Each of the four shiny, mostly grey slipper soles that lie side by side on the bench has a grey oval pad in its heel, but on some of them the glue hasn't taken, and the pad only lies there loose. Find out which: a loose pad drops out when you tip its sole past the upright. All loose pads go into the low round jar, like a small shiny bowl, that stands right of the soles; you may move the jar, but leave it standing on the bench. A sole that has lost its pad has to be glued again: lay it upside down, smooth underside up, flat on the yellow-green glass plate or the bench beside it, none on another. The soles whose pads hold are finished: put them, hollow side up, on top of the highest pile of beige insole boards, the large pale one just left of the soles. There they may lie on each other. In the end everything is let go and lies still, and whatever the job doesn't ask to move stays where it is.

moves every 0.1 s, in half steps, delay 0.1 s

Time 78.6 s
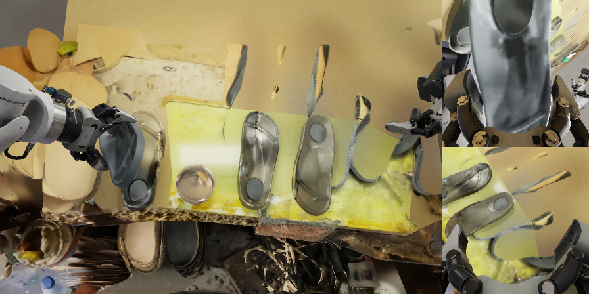C567 R597665350437557553565500576121e633632240 L459671330555582516558449563098e385602254

L436518520523528548490
L437520518522528546490
L437524518522526546490
L439528516522528546490
L445532513520526542490
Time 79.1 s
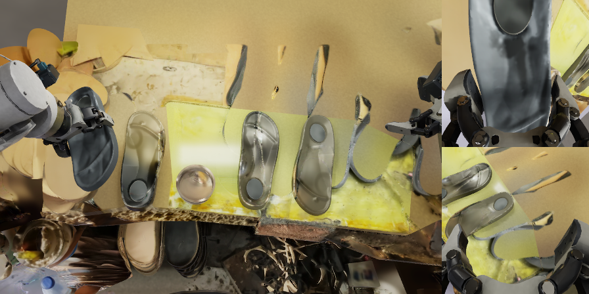C567 R597665350437557553565500576121e633632240 L441676336520594527589471535098e387596256

L449536511518522539490
L457538510515520533490
L465540507513518529490e509492511
L476540504508510519490e509498511
L488538499503504510490
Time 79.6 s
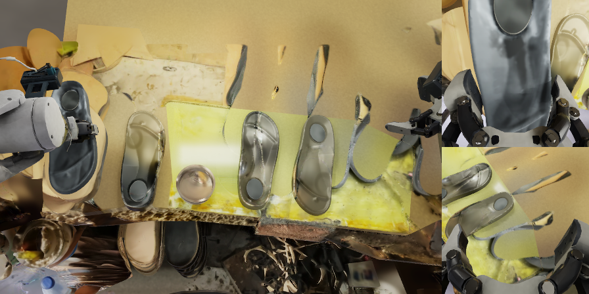C567 R597665350437557553565500576121e633632240 L430686339497592539599497515098e389594258

L494534499
L496532498
L498520500
L498508500
L498502500502500500517
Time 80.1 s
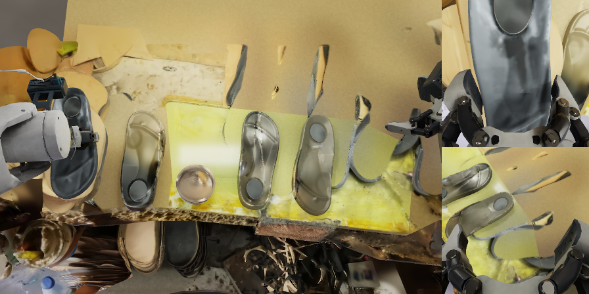C567 R597665350437557553565500576121e633632240 L429692339495591540599500514098e390596260

L500502500502500500517
L500502498500500500514
hold
hold
hold
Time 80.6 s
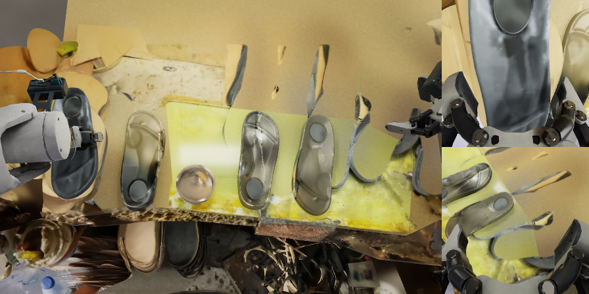C567 R597665350437557553565500576121e633632240 L429692339495591541599500514113e390596259

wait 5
L500476500
L500454500
L513444505500502500500
L526448504
L574474501496506500500
L616496499492510501500
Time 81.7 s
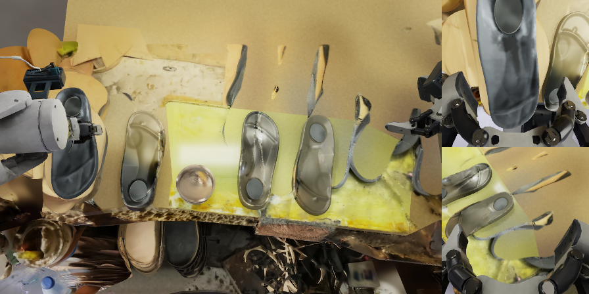C567 R597665350437557553565500576121e633632240 L433683338495592539599500514113e391593260

L636514497490512499500
L634520497490512499500
L634526495490512501500
L636526497490510501500
L636528497490510499500
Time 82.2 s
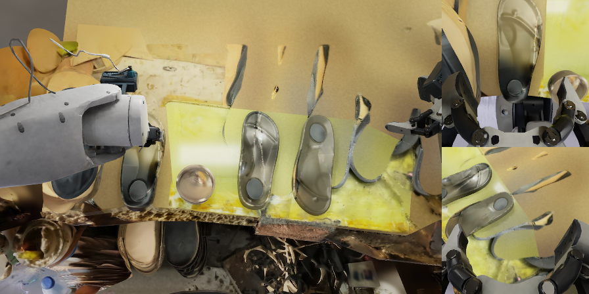C567 R597665350437557553565500576121e633632240 L466687337498595531600501504113e410594276

L636526497490510499500
L634528495490510499500
L636526497490510499500
L634526495490510501500
L636526497492510501500
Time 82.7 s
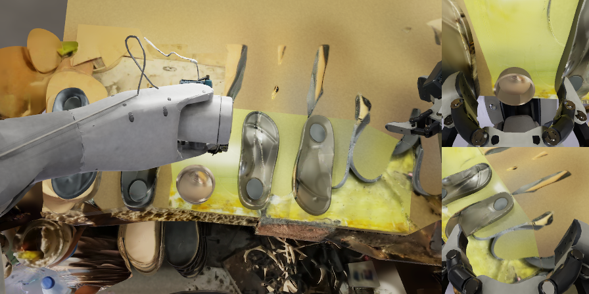C567 R597665350437557553565500576121e633632240 L501694336501598522600500495113e437601286

L626526498492508499500
L614524499492508499500
L587518502494506501500
L564514502
L529506505
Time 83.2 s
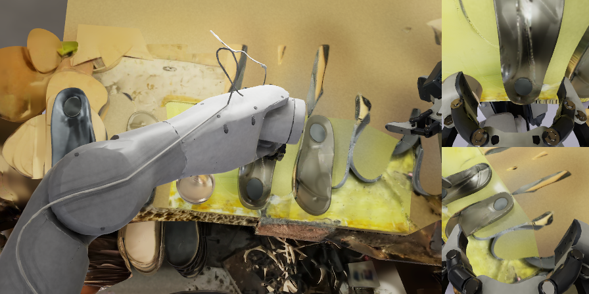C567 R597665350437557553565500576121e633632240 L529699335503599515599499488113e466608285

L508502501
hold
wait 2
L502510502498502500500
L503520506
L502538504500502500500
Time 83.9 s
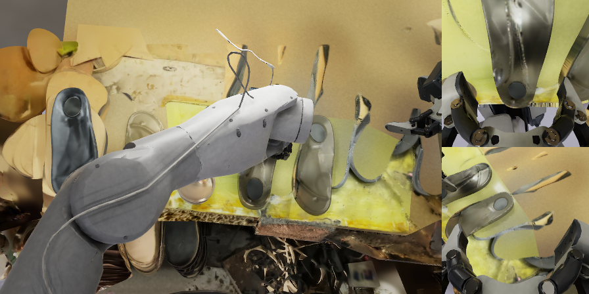C567 R597665350437557553565500576121e633632240 L531701336503599514599499487113e471611283

L504550502
L504552498
L502546498
L500534500
L500526500
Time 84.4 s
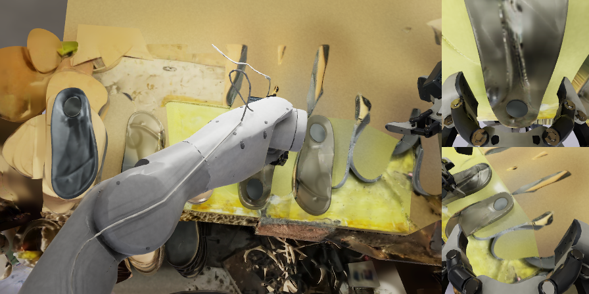C567 R597665350437557553565500576121e633632240 L532712336503599514599499487113e475619281

L502514500
L502506498
L502500498500502500460
L502500498500502500460
L500500500500500500460
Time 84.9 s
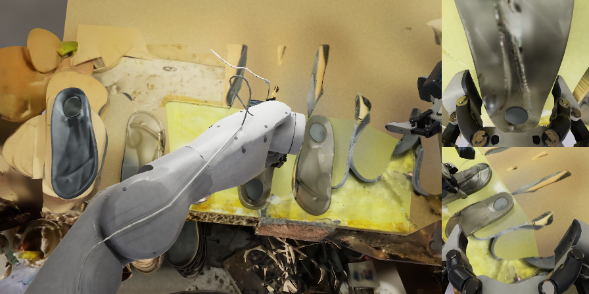C567 R597665350437557553565500576121e633632240 L532714336503599514599499486098e476621280

L498500500498500500464
L498500500498500500464
L500500500500500502465
hold
Le496508500
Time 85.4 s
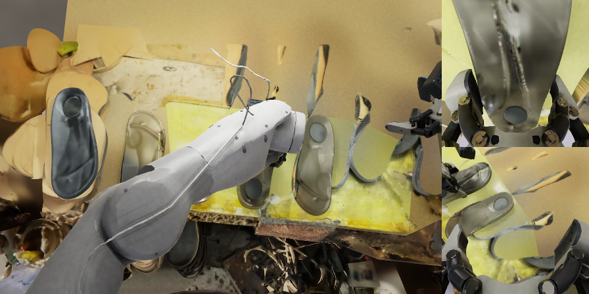C567 R597665350437557553565500576121e633632240 L532714336502599514599499486095e476621280

L500482500e483492510
L502464498
L494438505510504495490
L488426505518508494490
L488436501518510494490
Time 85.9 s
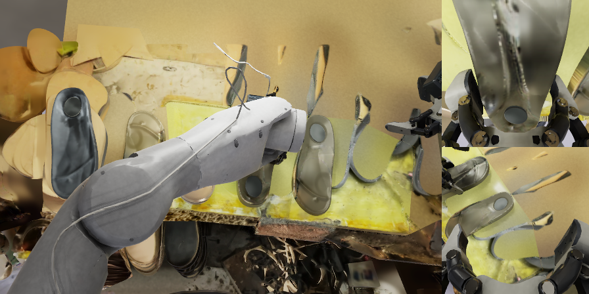C567 R597665350437557553565500576121e633632240 L530707337504598518599499486095e470617283

L496452498515508493490
L498476498508504495490
L502488502
L504492504
L504492504
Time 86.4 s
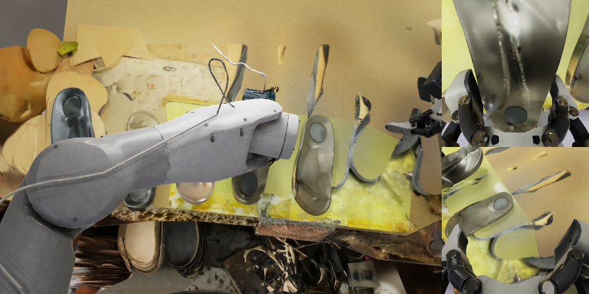C567 R597665350437557553565500576121e633632240 L528700336508597525598497482095e459610287

L504492504
L503492506
L502494504
L500496502
hold
hold
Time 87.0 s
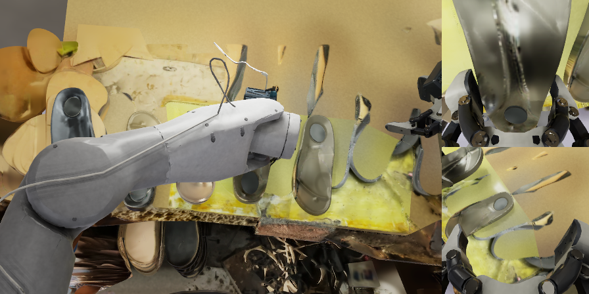C567 R597665350437557553565500576121e633632240 L529699336508596526598497482095e458610287

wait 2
L492488501510504497490
L484474502520508494490
L472456499535514489490
L465442495545520484490
L459440488548522479490
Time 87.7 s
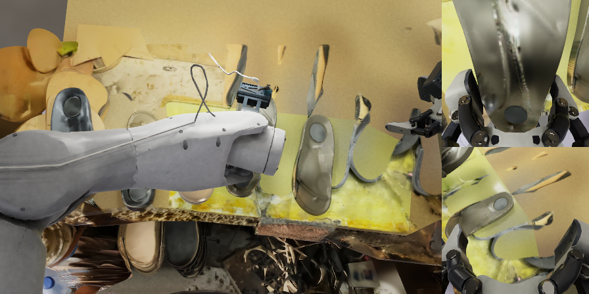C567 R597665350437557553565500576121e633632240 L524692339516588545597496474095e445609287

L456444486552522479490
L452454482552522481490e393502472
L452458484552524481490e404502467
L450466485554522481490
L448478481554516479490
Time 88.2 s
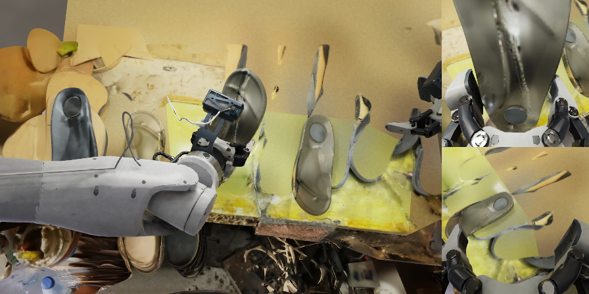C567 R597665350437557553565500576121e633632240 L513675339542548577588498453095e417611282

L456500462552510475490
L461510453551504469490
L467520447545502470490
L467524451544500472490
L472520458538498474490
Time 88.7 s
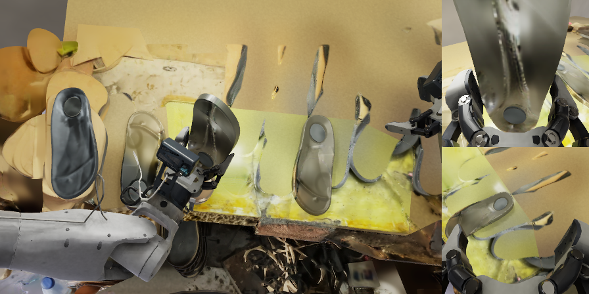C567 R597665350437557553565500576121e633632240 L504670331553492584585503447095e405630272

L477518464532498477490e508586457
L485510471528500481490e510572461
L484512477523498484490
L489508485517498486490
L495508488511500491490
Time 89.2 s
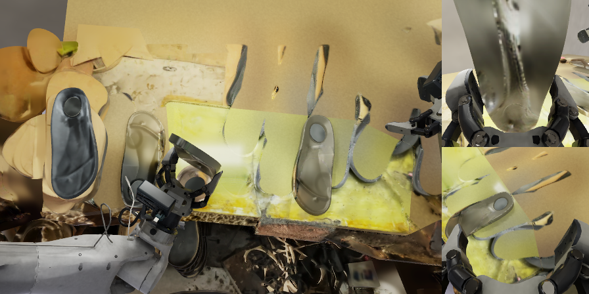C567 R597665350437557553565500576121e633632240 L498671323548459577585502448095e407647263

L499504492506500495490
L502502496e497514484
Le495510486
L496504500
hold
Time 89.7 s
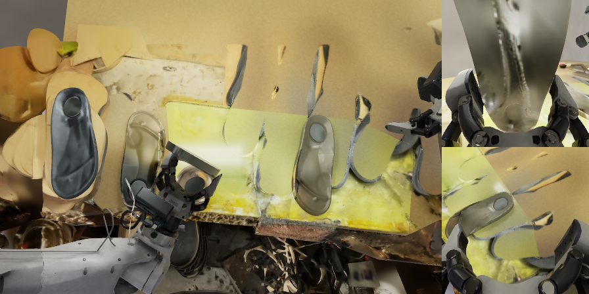C567 R597665350437557553565500576121e633632240 L498671322547454576585502448095e408651260

hold
hold
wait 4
R484500496495500511500 L502484502498504500490
R465500491490500519500 L506468501494506499490
R440502484483500532500 L520464504477520494490
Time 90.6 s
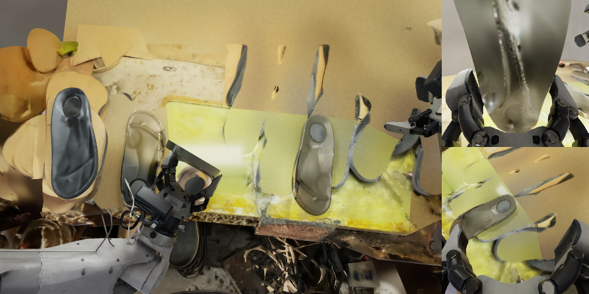C567 R595664350434555552565505576121e633632240 L498670322548456576585501447095e407649261

R422502479480498542500 L537474505461534490490e466456505
R411506474476498546500 L543480504456540486490e466456503
R407506473472500549500 L543484506454542484490
R403504473473498551500 L545486508454542486490
R403504473473498551500 L543488508454542486490
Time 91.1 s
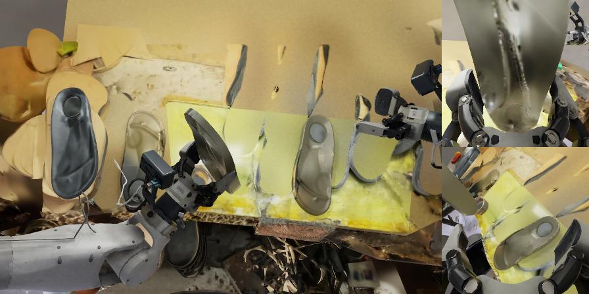C567 R574663345416533543554545571121e632636241 L509668322569479569561467428094e400639263

R405506473473498551500e486542499 L545488508454542486490
R405506471475498551500e484548498 L543490510455540488490
R403502471475500551500 L541490512457540488490e509490515
R403500471473500551500 L543490512456542486490e522500520
R409502472474498549500 L540492514456538486490
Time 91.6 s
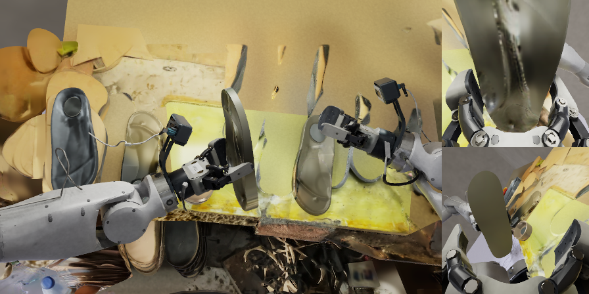C567 R549662339408500540524579556121e629645241 L521668323591495542526429435094e401632267

R415504474476498544500 L539494512461536488490
R436502480481498534500 L531494511471526493490
R452502482486498525500e475544494 L523496510482518496490
R477500494493500515500e483530494 L511494505492510497490
R494500497 L503496506
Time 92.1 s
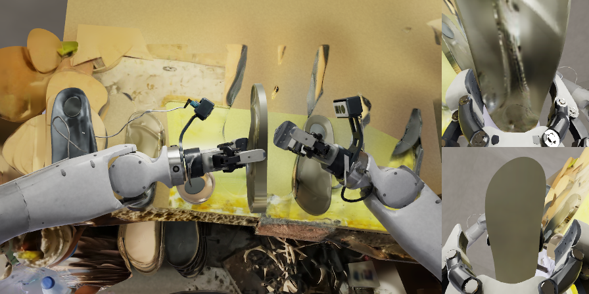C567 R533662334411478540497591542121e623655242 L528667324598496519505411455094e409632273

R502496500 L500496504
L502496502
L502496500
L502496500
L502496500
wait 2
